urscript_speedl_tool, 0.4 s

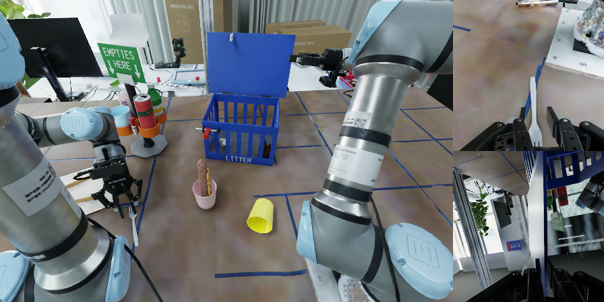R 231 320 833, -100 -2 9, -8 -20 -98, 13. L -310 601 374, 24 77 -60, -93 0 -38, 30. Camera 651, -1 68 73, 100 2 0

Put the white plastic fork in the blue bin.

speedl(in_tool([0.000, 0.000, 0.000, 0.00, 0.00, 0.00]), a=5) # right
rq_move(216) # right
speedl(in_tool([-0.013, -0.001, 0.021, 0.00, 0.00, 0.00]), a=5) # left
rq_move(165) # left
